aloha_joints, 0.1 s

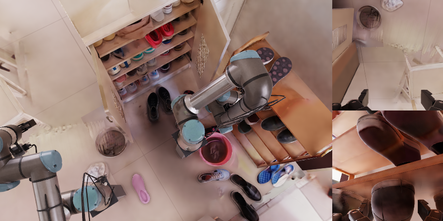R joints -13 -50 151 -250 -105 9, -41 -775 624, -43 -75 -51, 86 -50 0, 82. L joints 71 -125 111 -103 -82 -15, 379 356 986, 47 -1 -88, 2 100 0, 87. Camera -148 -45 1979, 25 -16 -95, -53 -85 0
[1.242, -2.187, 1.944, -1.794, -1.429, -0.268, 0.99, -0.222, -0.864, 2.640, -4.368, -1.836, 0.158, 0.93]

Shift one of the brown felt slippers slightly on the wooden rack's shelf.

[1.242, -2.187, 1.944, -1.794, -1.429, -0.268, 0.99, -0.222, -0.869, 2.641, -4.365, -1.836, 0.158, 1.00]
